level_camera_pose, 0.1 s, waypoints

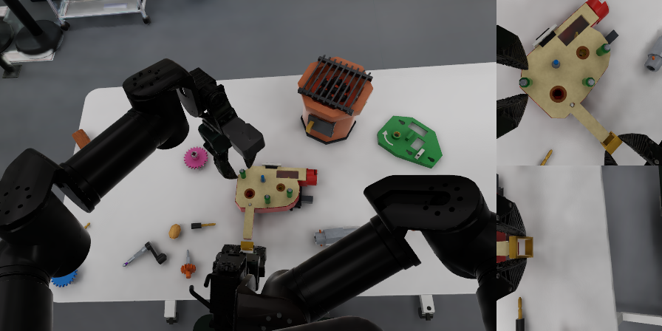R -75 810 178, 4 87 49, -100 0 9, 28. L -86 779 353, 16 97 -19, -76 0 -65, 33. Camera 854, -8 90 42, 100 9 0
R481702295504587549400500509028 L479695338516597481424500435033

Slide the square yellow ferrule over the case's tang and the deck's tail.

R481703295505588548401500510000 L479697338516597481424500435028
